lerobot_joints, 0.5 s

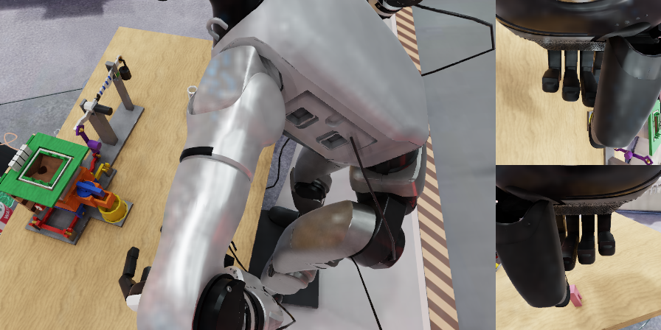R joints 35 -9 -21 -14 -56 -34 -34, 24 -171 237, 11 46 -88, 98 -17 4, 44, tips 7 79 205, -10 177 199, -14 79 131, -32 79 122, -51 87 115. L joints -21 87 -80 -10 -61 -64 40, 139 200 279, 56 -83 -7, -71 -52 48, 59, tips -53 -77 190, -71 -189 183, -50 -79 119, -66 -78 108, -83 -83 96. Camera -54 359 879, 8 -48 -87, -99 -17 0
{"right_j1.pos": 35.3, "right_j2.pos": -9.3, "right_j3.pos": -20.8, "right_j4.pos": -14.4, "right_j5.pos": -56.5, "right_j6.pos": -34.0, "right_j7.pos": -33.5, "right_grip.pos": 42, "right_thumb_x.pos": 6.5, "right_thumb_y.pos": 79.0, "right_thumb_z.pos": 205.0, "right_index_x.pos": -10.0, "right_index_y.pos": 176.6, "right_index_z.pos": 199.3, "right_middle_x.pos": -14.3, "right_middle_y.pos": 78.7, "right_middle_z.pos": 131.1, "right_ring_x.pos": -31.7, "right_ring_y.pos": 79.4, "right_ring_z.pos": 121.8, "right_little_x.pos": -51.5, "right_little_y.pos": 87.1, "right_little_z.pos": 115.2, "left_j1.pos": -20.6, "left_j2.pos": 87.4, "left_j3.pos": -80.2, "left_j4.pos": -9.8, "left_j5.pos": -60.6, "left_j6.pos": -64.3, "left_j7.pos": 39.7, "left_grip.pos": 56, "left_thumb_x.pos": -52.5, "left_thumb_y.pos": -77.4, "left_thumb_z.pos": 189.7, "left_index_x.pos": -71.0, "left_index_y.pos": -189.4, "left_index_z.pos": 183.5, "left_middle_x.pos": -49.7, "left_middle_y.pos": -79.2, "left_middle_z.pos": 119.2, "left_ring_x.pos": -65.6, "left_ring_y.pos": -78.5, "left_ring_z.pos": 108.0, "left_little_x.pos": -83.3, "left_little_y.pos": -83.3, "left_little_z.pos": 95.8}

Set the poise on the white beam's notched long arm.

{"right_j1.pos": 37.7, "right_j2.pos": -9.1, "right_j3.pos": -20.1, "right_j4.pos": -14.4, "right_j5.pos": -56.4, "right_j6.pos": -34.1, "right_j7.pos": -33.1, "right_grip.pos": 38, "right_thumb_x.pos": 6.5, "right_thumb_y.pos": 78.9, "right_thumb_z.pos": 205.0, "right_index_x.pos": -10.0, "right_index_y.pos": 176.7, "right_index_z.pos": 199.3, "right_middle_x.pos": -14.3, "right_middle_y.pos": 78.6, "right_middle_z.pos": 130.9, "right_ring_x.pos": -31.7, "right_ring_y.pos": 79.4, "right_ring_z.pos": 121.7, "right_little_x.pos": -51.4, "right_little_y.pos": 87.1, "right_little_z.pos": 115.2, "left_j1.pos": -20.6, "left_j2.pos": 87.4, "left_j3.pos": -80.2, "left_j4.pos": -9.8, "left_j5.pos": -60.6, "left_j6.pos": -64.3, "left_j7.pos": 39.7, "left_grip.pos": 59, "left_thumb_x.pos": -52.8, "left_thumb_y.pos": -78.2, "left_thumb_z.pos": 190.1, "left_index_x.pos": -71.0, "left_index_y.pos": -189.1, "left_index_z.pos": 183.5, "left_middle_x.pos": -49.7, "left_middle_y.pos": -79.2, "left_middle_z.pos": 119.0, "left_ring_x.pos": -65.6, "left_ring_y.pos": -78.5, "left_ring_z.pos": 108.0, "left_little_x.pos": -83.3, "left_little_y.pos": -83.3, "left_little_z.pos": 95.8}
